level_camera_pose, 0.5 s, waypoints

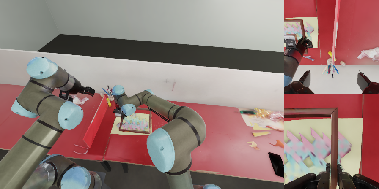R -123 872 541, 0 100 0, -99 0 13, 13. L -300 530 478, 6 89 45, -99 0 13, 88. Camera 943, 3 74 67, 100 -3 0
R469718385500600500401500513013 L425633369506589545401500513088

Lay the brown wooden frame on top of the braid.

R463729385500600500401500513000
